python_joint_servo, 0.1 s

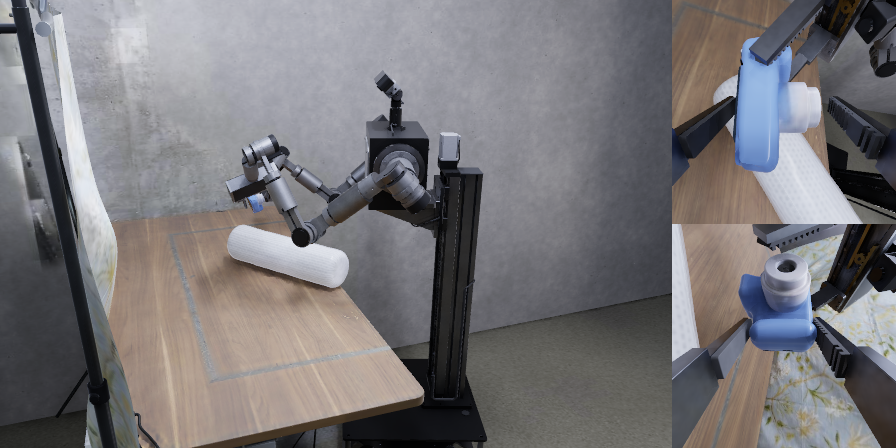R joints 139 -98 -90 -79 59 88 -130, 553 21 243, 25 92 -29, 23 24 94, 48. L joints -138 -105 108 -100 -49 112 3, 536 49 241, 5 -73 -68, -89 -34 30, 75. Torso joints 642. Base. Head 0 46. Camera 254 1910 841, 1 -94 -34, -100 -1 0
right.servo_j([2.433, -1.716, -1.563, -1.373, 1.032, 1.536, -2.263])
right.gripper.move(0.048)
left.servo_j([-2.415, -1.826, 1.886, -1.738, -0.863, 1.957, 0.057])
left.gripper.move(0.075)
torso.move(0.642)
base.move(0.000, 0.000, 0.000)
head.move(0.000, 0.797)

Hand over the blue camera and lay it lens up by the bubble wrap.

right.gripper.move(0.006)
left.servo_j([-2.433, -1.815, 1.864, -1.748, -0.886, 1.983, 0.048])
